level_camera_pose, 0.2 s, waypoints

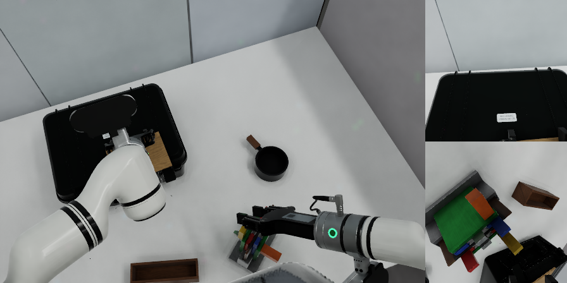R 70 660 213, -70 62 35, -70 -53 -48, 37. L -170 685 383, -22 75 62, 94 -1 35, 62. Camera 841, 0 88 48, 100 0 0
R518665303430562535430447452037 L457671346478575562594499535062

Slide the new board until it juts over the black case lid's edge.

R522669299428556541437471428036 L457672345476576561593501537062
